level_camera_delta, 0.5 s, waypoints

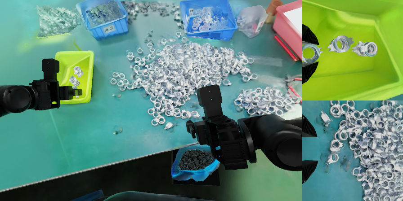R 113 580 190, -11 87 48, 98 0 22, 41. L -397 678 382, 1 86 50, 100 0 -2, 30. Camera 698, -7 90 43, 100 8 0

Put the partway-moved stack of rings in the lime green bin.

R500500500500500500501 L500496499500501500512
